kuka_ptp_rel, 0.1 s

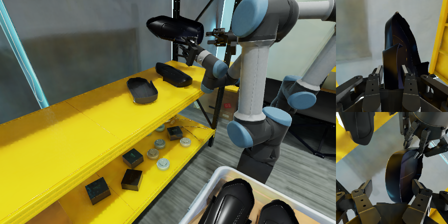R joints -157 -101 104 4 97 42, 460 54 1038, 96 27 -11, -13 74 66, 70. L joints -209 -77 132 -252 -74 -80, 552 169 1019, 94 -21 28, -29 -3 96, 32. Camera -26 1004 1231, 53 -64 -55, -77 -64 0

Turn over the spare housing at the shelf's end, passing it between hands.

L: PTP_REL {A1 -0.02, A2 0.00, A3 -0.06, A4 0.04, A5 0.02, A6 0.01}
L: GRIP(0.2)
